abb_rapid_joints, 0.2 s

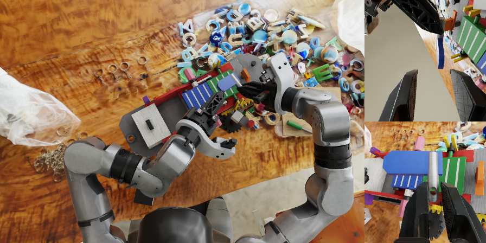R joints -99 -71 55 30 85 72 42, 355 -128 169, 40 71 -58, 61 -68 -41, 12. L joints -113 39 -72 -37 13 72 -50, 313 -68 206, 80 -50 -34, -17 36 -92, 32. Camera 117 -2 846, 23 1 -97, 4 -100 0
T_ROB_R: MoveAbsJ [-99.3,-70.7,55.4,29.7,84.6,72.2,42.4], vmax, fine, tool0;
T_ROB_R: g_MoveTo 11.8;
T_ROB_L: MoveAbsJ [-113.3,39.1,-72.0,-36.5,12.9,71.6,-50.1], vmax, fine, tool0;
T_ROB_L: g_MoveTo 31.9;

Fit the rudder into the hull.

T_ROB_R: MoveAbsJ [-99.7,-70.6,54.9,29.1,85.2,72.5,41.8], vmax, fine, tool0;
T_ROB_R: g_MoveTo 0.0;
T_ROB_L: MoveAbsJ [-111.5,36.5,-74.4,-30.4,13.3,66.9,-47.8], vmax, fine, tool0;
T_ROB_L: g_MoveTo 32.3;
